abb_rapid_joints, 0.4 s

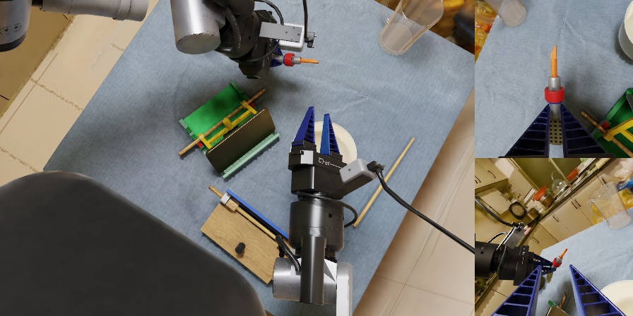R joints 9 -21 26 -108 4 -3 -35, 413 -77 184, 91 41 -6, 28 -71 -64, 41. L joints -76 44 -89 -74 85 26 111, 504 49 97, 34 -47 -82, -91 -37 -17, 16. Camera 167 -56 904, 14 9 -99, 52 -85 0
T_ROB_R: MoveAbsJ [8.6,-20.8,25.6,-107.5,4.2,-3.1,-34.9], vmax, fine, tool0;
T_ROB_R: g_MoveTo 40.9;
T_ROB_L: MoveAbsJ [-75.9,44.1,-89.5,-73.7,85.4,26.2,110.6], vmax, fine, tool0;
T_ROB_L: g_MoveTo 15.7;

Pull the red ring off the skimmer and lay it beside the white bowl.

T_ROB_R: MoveAbsJ [-3.3,-16.8,25.0,-96.2,3.1,-3.1,-33.9], vmax, fine, tool0;
T_ROB_R: g_MoveTo 41.6;
T_ROB_L: MoveAbsJ [-72.2,47.5,-85.5,-81.3,76.4,18.0,105.3], vmax, fine, tool0;
T_ROB_L: g_MoveTo 0.0;
